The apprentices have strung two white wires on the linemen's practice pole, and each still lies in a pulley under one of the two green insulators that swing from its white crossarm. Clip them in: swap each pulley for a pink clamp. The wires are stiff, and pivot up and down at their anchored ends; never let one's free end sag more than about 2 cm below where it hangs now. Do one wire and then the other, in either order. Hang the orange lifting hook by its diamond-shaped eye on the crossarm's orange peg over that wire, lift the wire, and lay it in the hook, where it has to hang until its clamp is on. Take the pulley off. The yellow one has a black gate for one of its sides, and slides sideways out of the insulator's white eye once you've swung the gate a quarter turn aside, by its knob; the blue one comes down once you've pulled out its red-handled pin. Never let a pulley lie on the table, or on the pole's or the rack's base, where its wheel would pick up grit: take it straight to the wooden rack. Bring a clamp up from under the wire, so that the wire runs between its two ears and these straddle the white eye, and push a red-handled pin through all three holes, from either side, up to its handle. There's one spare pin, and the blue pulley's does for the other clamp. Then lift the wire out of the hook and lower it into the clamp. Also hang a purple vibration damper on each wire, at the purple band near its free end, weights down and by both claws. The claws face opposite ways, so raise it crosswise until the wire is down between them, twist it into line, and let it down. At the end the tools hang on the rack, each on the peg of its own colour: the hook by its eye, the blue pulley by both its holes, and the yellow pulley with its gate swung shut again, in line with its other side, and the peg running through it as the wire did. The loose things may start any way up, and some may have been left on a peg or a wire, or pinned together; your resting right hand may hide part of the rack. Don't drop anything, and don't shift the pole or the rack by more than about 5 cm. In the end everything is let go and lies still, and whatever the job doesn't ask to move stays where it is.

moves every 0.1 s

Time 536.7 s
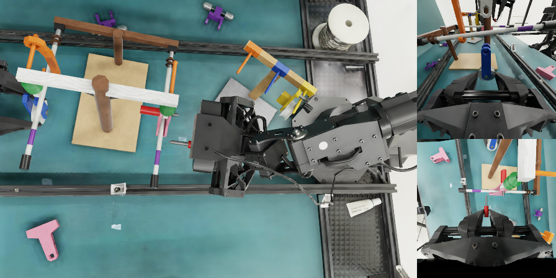C571 R532653283453586517509486599012 L463677300598520491491500400042

R510533501493502497490 L496502499
R510534501494502496490 L496502499
R512540501493502495490 L497502499
R515546502492503494490 L496502499
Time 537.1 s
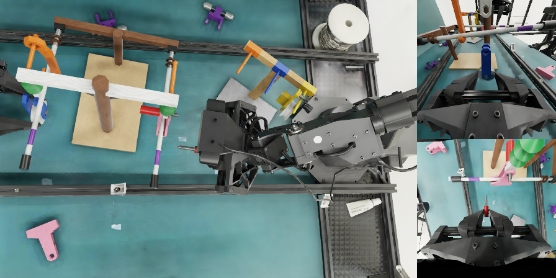C571 R536663282454588510511495599012 L463677300598520491491500400042

R510536502495502495490 L497502499
R509536502497502495490 L497502499
R509538501497502495490 L498501500
R509539502498502494490 L498501500
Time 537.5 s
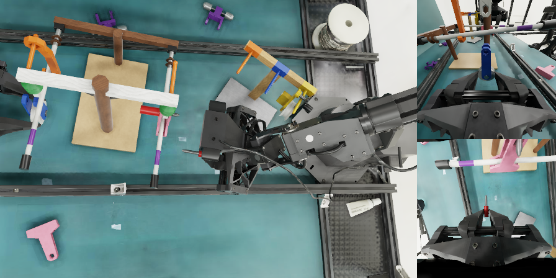C571 R539672282456590506514500599012 L462677300597520491491500400042

R506531503499501495490 L498501500
R504528503500501496490 L498501499
R503527502500501496490 L498501499
R502526502500500496490 L498501499
